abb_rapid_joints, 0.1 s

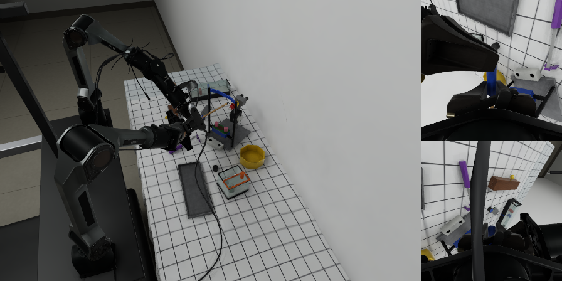R joints 35 97 -57 83 25 -48, 317 34 143, 32 74 -60, -31 67 67, 12. L joints -28 93 -54 -72 24 23, 357 55 153, 46 -61 -64, 0 72 -69, 12. Camera 199 -694 836, 20 67 -72, 96 -28 0
T_ROB_R: MoveAbsJ [35.1,97.2,-56.7,83.4,25.2,-48.4], vmax, fine, tool0;
T_ROB_R: g_MoveTo 12.1;
T_ROB_L: MoveAbsJ [-28.2,92.7,-53.9,-72.1,24.0,23.5], vmax, fine, tool0;
T_ROB_L: g_MoveTo 12.0;

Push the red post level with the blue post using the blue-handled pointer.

T_ROB_R: g_MoveTo 25.5;
T_ROB_L: g_MoveTo 0.0;
